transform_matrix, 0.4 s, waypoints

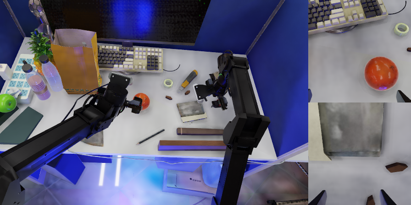R 464 -372 77, 3 1 -100, 99 10 3, 56. L 431 8 162, 75 -27 -61, -33 -94 2, 87. Camera 0 -5 846, 50 -12 -86, -7 -99 10
right matrix: -0.104 0.994 0.025 0.464 0.995 0.104 0.010 -0.372 0.007 0.026 -1.000 0.077; gripper: 0.056
left matrix: 0.576 -0.331 0.747 0.431 -0.185 -0.943 -0.275 0.008 0.796 0.020 -0.605 0.162; gripper: 0.087

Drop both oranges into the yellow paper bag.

right matrix: -0.114 0.994 -0.001 0.460 0.994 0.114 0.001 -0.374 0.001 -0.001 -1.000 0.075; gripper: 0.055
left matrix: 0.616 -0.314 0.723 0.447 -0.199 -0.950 -0.243 -0.060 0.763 0.006 -0.647 0.090; gripper: 0.088
